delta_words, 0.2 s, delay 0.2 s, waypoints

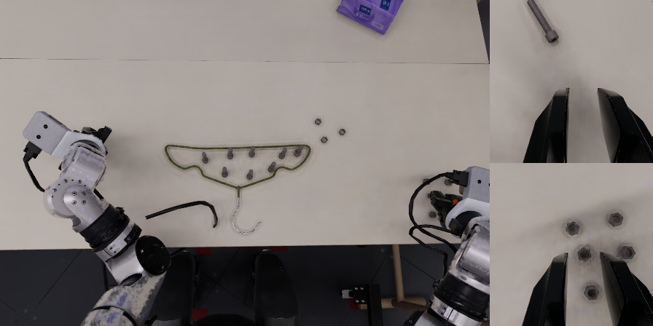R 410 675 115, 12 82 56, 98 1 -22, 25. L -268 663 219, -35 76 54, 56 -30 78, 22. Camera 719, 5 97 25, 100 -5 0

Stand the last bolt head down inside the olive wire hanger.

R right 0 tipaway 0 open 1 L left 23 up 2 away 11 tipnear 4 ccw 11 tipright 2 open 1
